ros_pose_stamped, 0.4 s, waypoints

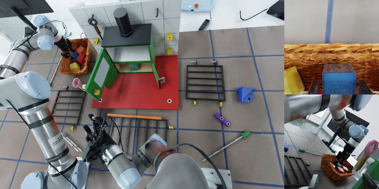R 282 155 277, 67 73 -11, 65 -51 56, 64. L 812 512 67, 0 0 -100, 99 11 0, 61. Camera 160 -198 895, 37 18 -91, 7 -98 -16
right_pose: {position: {x: 0.2815, y: 0.1547, z: 0.2772}, orientation: {x: -0.563, y: -0.488, z: -0.663, w: 0.073}}
right_gripper: {position: 0.0637}
left_pose: {position: {x: 0.8123, y: 0.5120, z: 0.0668}, orientation: {x: -0.668, y: -0.744, z: 0.001, w: 0.001}}
left_gripper: {position: 0.0609}

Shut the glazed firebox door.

left_pose: {position: {x: 0.8119, y: 0.5121, z: 0.1439}, orientation: {x: -0.668, y: -0.744, z: 0.002, w: 0.001}}
left_gripper: {position: 0.0604}
